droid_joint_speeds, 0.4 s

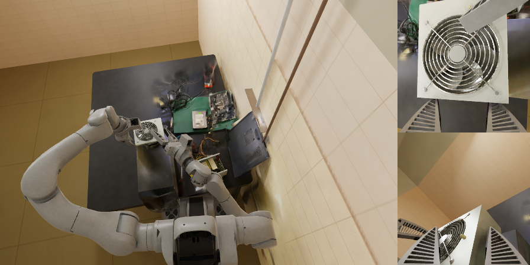R joints -86 -8 -33 -133 57 -30 -33, 532 163 458, 80 59 -11, 39 -64 -66, 79. L joints -72 57 155 -116 -48 40 -50, 520 305 443, 27 -6 -96, -95 -16 -26, 79. Camera -123 -19 1537, 51 -2 -86, -6 -100 -2

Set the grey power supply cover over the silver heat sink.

[-0.05, -0.04, -0.02, 0.06, -0.06, 0.08, 0.10, 0.35, 0.07, 0.02, 0.01, -0.03, 0.00, 0.00, 0.09, 0.33]
